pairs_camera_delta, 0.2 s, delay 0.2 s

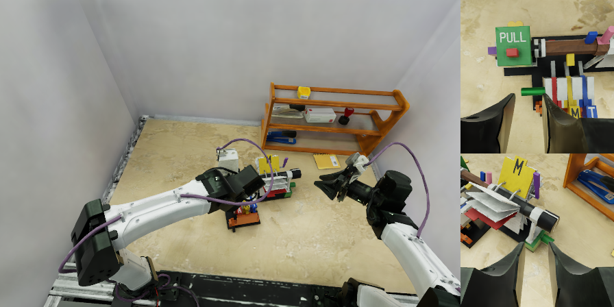R 297 86 728, -69 -44 57, 71 -54 44, 27. L -16 122 721, -9 -13 99, 99 -7 8, 31. Camera 819, 2 -62 -79

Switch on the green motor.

R: position x=+0 y=+0 z=+0 grip=+1 | L: position x=-16 y=-15 z=+0 rotation rx=-0.7 ry=-1.1 rz=-1.5 grip=+1
